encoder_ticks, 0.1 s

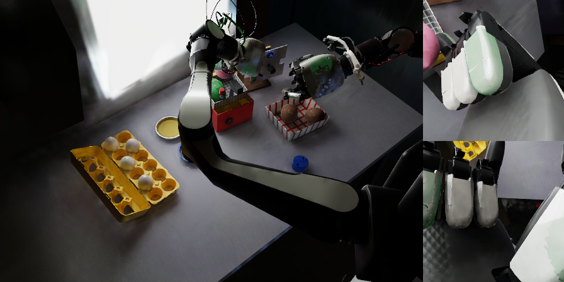R joints 3 -30 28 -140 34 17, 360 -104 239, 30 -3 -95, -9 -100 0, 65, tips 34 116 80, 39 25 87, 23 72 13, 39 70 2, 56 70 -11. L joints 1 -94 102 135 -64 14, 560 -19 197, 45 17 -88, -35 -87 -34, 52, tips 22 -112 78, 21 -33 82, 15 -74 14, 32 -74 2, 48 -75 -9. Camera -154 505 959, 52 -34 -78, -55 -84 0
2084,1703,2367,451,2436,2242,65,34,116,80,39,25,87,23,72,13,39,70,2,56,70,-11,2056,979,3213,3589,1317,2204,52,22,-112,78,21,-33,82,15,-74,14,32,-74,2,48,-75,-9

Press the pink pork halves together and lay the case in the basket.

2084,1703,2367,451,2436,2242,70,34,115,80,39,26,86,23,72,13,39,70,1,56,70,-11,2107,933,3239,3588,1367,2280,4,22,-113,78,21,-33,82,15,-74,14,32,-74,2,48,-75,-9
